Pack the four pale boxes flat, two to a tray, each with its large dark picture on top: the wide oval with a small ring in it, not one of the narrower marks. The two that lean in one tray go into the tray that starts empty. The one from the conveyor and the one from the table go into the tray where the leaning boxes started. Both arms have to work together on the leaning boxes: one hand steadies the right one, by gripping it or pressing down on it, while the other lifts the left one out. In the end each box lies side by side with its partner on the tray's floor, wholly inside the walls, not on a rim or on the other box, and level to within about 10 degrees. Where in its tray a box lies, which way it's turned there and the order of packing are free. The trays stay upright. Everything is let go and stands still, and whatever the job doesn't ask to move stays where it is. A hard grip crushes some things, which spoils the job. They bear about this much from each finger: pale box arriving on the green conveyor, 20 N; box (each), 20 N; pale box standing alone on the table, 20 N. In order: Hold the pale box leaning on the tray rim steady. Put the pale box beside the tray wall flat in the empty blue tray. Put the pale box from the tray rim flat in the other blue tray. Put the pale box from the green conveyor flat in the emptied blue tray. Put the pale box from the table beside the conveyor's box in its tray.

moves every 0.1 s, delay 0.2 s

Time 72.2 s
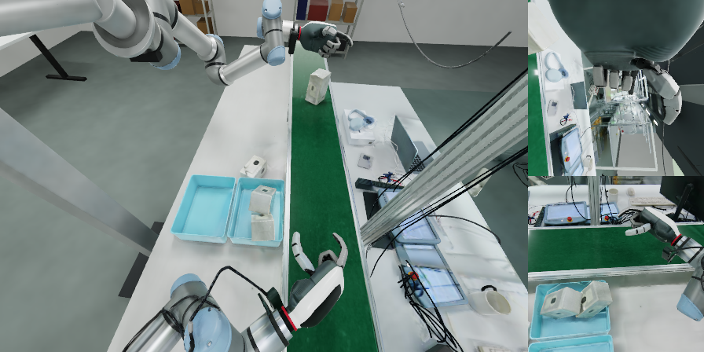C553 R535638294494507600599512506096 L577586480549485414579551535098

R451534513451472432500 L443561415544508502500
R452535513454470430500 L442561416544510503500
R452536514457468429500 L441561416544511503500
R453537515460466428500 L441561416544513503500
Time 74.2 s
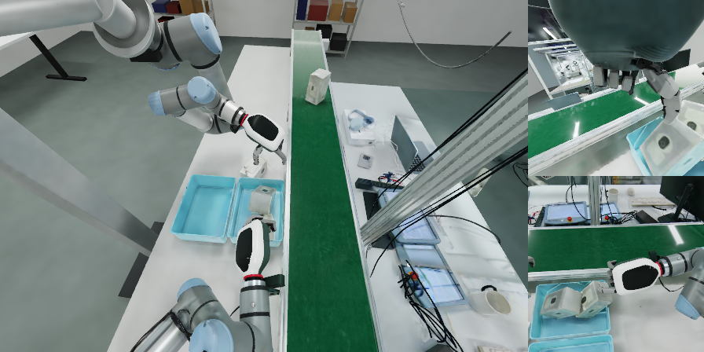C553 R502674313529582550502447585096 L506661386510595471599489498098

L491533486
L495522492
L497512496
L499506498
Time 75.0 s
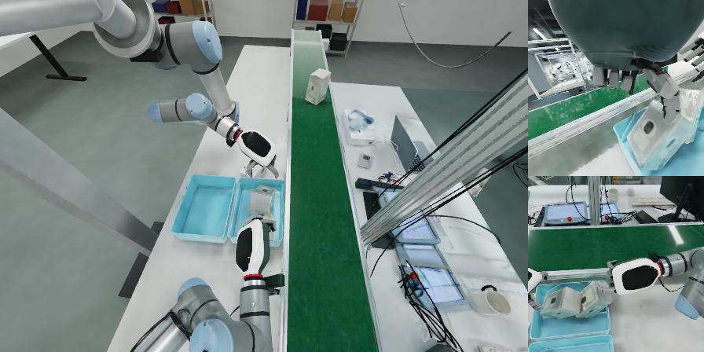C553 R502674313529582550502447585096 L502672381510595470599488494098

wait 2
R503507500 L500502500
R505514501501499501500 L500504499
R505520505 L500507498
R503523510 L500510496
R501523515 L499515495
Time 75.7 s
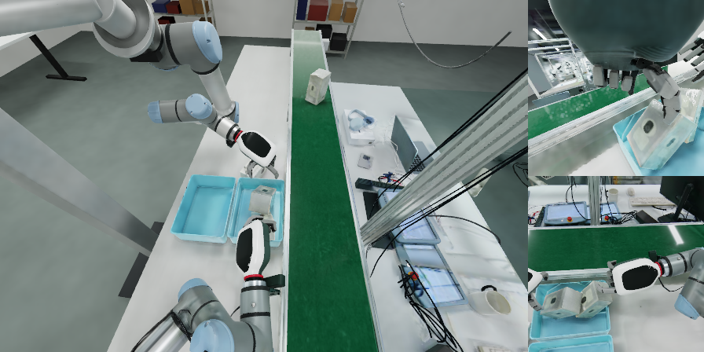C553 R503675313528582550502447585096 L502673381510595470599488494098

R500523517 L499518494
R499522517 L499520493
R499522515 L499522492
R499520512 L499520493
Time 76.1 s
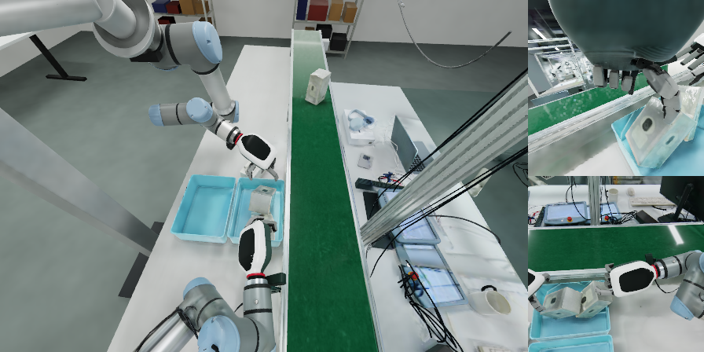C553 R503681316527582551502447585096 L502677380510595470599488494098

R499518510 L499519493
R499516510504500500500 L499515495
R499515510507500500500 L499512496
R499512510507500500488 L499508497
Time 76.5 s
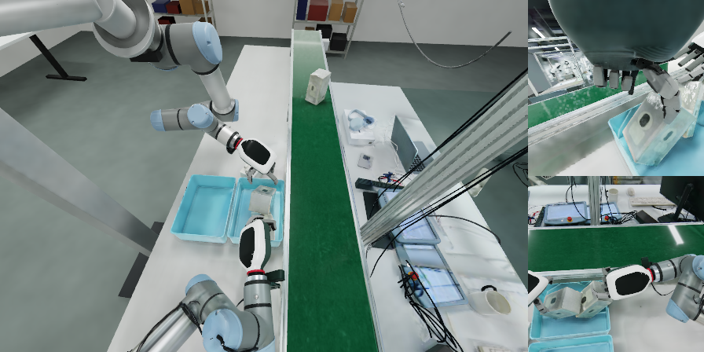C553 R503685319527582551502447584096 L502681378510595470599488494098

R499510508505500501488 L499505498
R499507505503501501482 L500503499
R499503503501501501490
R499501502
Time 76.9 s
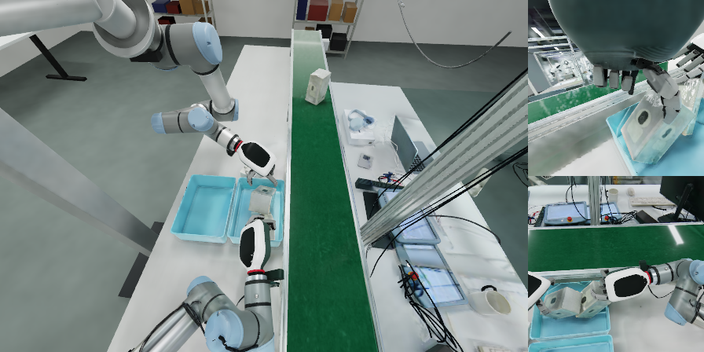C553 R503688321527579555502442582079 L501683377510595470599488494098

hold
hold
hold
hold
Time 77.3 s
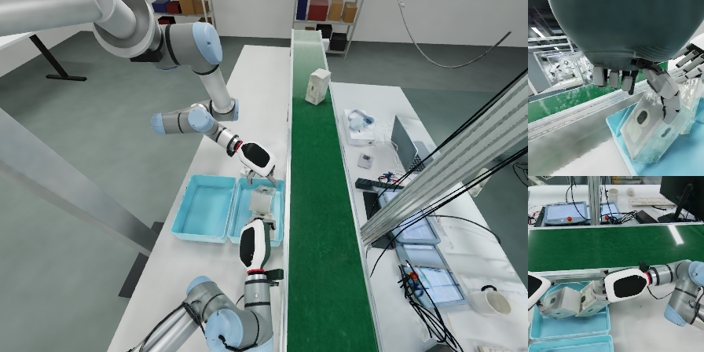C553 R503688321527579555503442581072 L501684377510595470599488494098

hold
R500501500500500500495 L499503498499499499500
R500501500500500500495 L499507497498498499500
L498512493498498499500
L496515489
